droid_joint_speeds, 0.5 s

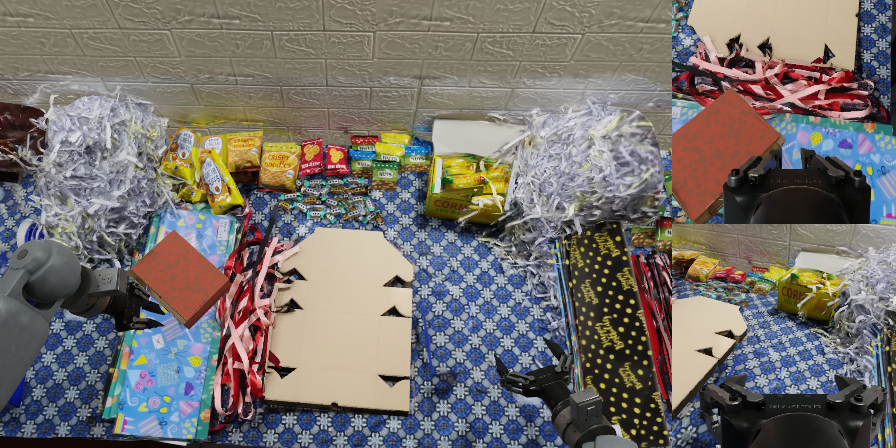R joints -121 72 72 135 20 -32 -37, 305 -349 171, 79 20 -58, 27 -96 4, 102. L joints 136 3 -90 -103 -21 16 75, 375 361 188, 3 -33 -94, -100 -4 -2, 23. Camera 59 -3 1262, 43 1 -90, -2 -100 -2

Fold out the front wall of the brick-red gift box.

[0.00, 0.00, 0.00, 0.00, 0.00, 0.00, 0.00, 0.00, -0.01, 0.39, 0.02, 0.02, 0.46, -0.54, 0.15, 0.78]
